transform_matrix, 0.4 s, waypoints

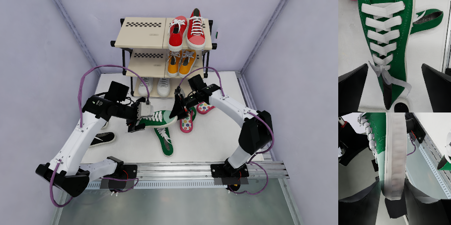R 218 4 235, -28 89 -36, 3 -36 -93, 37. L 200 146 240, 14 -67 -73, -99 -3 -15, 87. Camera -113 16 849, 50 1 -86, -1 -100 -1
right matrix: 0.959 0.026 -0.283 0.218 0.273 -0.364 0.891 0.004 -0.079 -0.931 -0.356 0.235; gripper: 0.037
left matrix: -0.077 -0.987 0.137 0.200 -0.745 -0.034 -0.666 0.146 0.662 -0.154 -0.733 0.240; gripper: 0.087

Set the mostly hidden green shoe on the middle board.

right matrix: 0.968 0.025 -0.250 0.225 0.242 -0.360 0.901 0.009 -0.067 -0.933 -0.354 0.237; gripper: 0.000
left matrix: -0.061 -0.984 0.165 0.212 -0.745 -0.065 -0.664 0.163 0.664 -0.163 -0.729 0.284; gripper: 0.088
